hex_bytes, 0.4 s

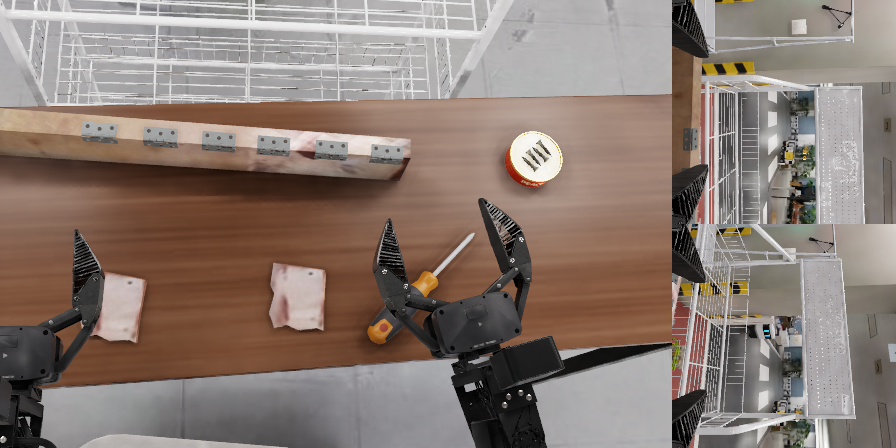R 196 713 268, -27 -3 96, 96 0 27, 98. L -208 741 236, -5 1 100, 100 1 5, 98. Camera 976, 13 94 31, 99 -14 0

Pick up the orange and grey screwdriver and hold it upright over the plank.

7547E978B9196DA5CC0E07208748D77CC6607F8246
